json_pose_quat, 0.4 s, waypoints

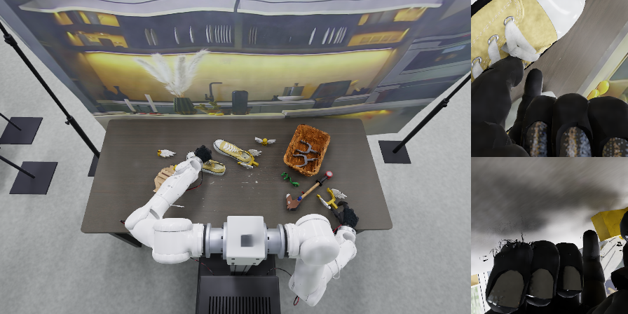R 254 -512 16, 73 46 -50, -54 84 -1, 29, tips 1 -137 203, 4 -169 195, 2 -128 109, 15 -127 98, 24 -125 89. L 530 202 48, 15 7 -99, 94 -33 12, 10, tips -6 151 185, -1 160 180, -18 123 105, -6 123 92, 0 126 80. Camera -151 42 1347, 47 -2 -88, 0 -100 2
{"right": {"position": [0.254, -0.512, 0.016], "rotation": [0.479, -0.245, 0.832, 0.138], "gripper": 0.029, "thumb": [0.001, -0.137, 0.203], "index": [0.004, -0.169, 0.195], "middle": [0.002, -0.128, 0.109], "ring": [0.015, -0.127, 0.098], "little": [0.024, -0.125, 0.089]}, "left": {"position": [0.530, 0.202, 0.048], "rotation": [0.014, 0.812, 0.578, 0.081], "gripper": 0.010, "thumb": [-0.006, 0.151, 0.185], "index": [-0.001, 0.160, 0.180], "middle": [-0.018, 0.123, 0.105], "ring": [-0.006, 0.123, 0.092], "little": [0.000, 0.126, 0.080]}}

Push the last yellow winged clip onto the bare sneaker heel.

{"right": {"position": [0.262, -0.508, 0.015], "rotation": [0.479, -0.245, 0.832, 0.137], "gripper": 0.019, "thumb": [0.004, -0.139, 0.202], "index": [0.005, -0.168, 0.194]}, "left": {"position": [0.526, 0.202, 0.043], "rotation": [0.008, 0.813, 0.577, 0.076]}}
